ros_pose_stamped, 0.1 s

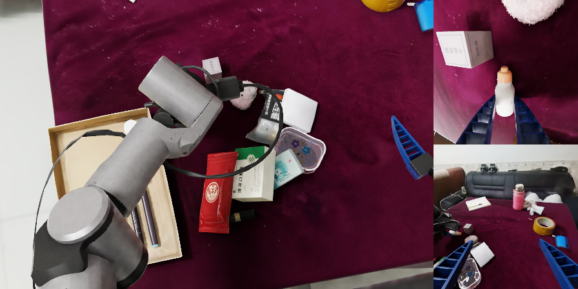R 344 -307 255, 93 28 -24, 29 -96 -3, 102. L 528 69 20, 34 2 -94, -94 -4 -34, 26. Camera 166 64 1010, 24 -5 -97, -20 -98 0
right_pose: {position: {x: 0.3442, y: -0.3066, z: 0.2548}, orientation: {x: -0.782, y: -0.104, z: -0.607, w: 0.101}}
right_gripper: {position: 0.1021}
left_pose: {position: {x: 0.5279, y: 0.0689, z: 0.0197}, orientation: {x: -0.712, y: 0.680, z: -0.119, w: 0.125}}
left_gripper: {position: 0.0257}

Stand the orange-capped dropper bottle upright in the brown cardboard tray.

right_gripper: {position: 0.1022}
left_pose: {position: {x: 0.5280, y: 0.0689, z: 0.0379}, orientation: {x: -0.713, y: 0.680, z: -0.119, w: 0.125}}
left_gripper: {position: 0.0189}
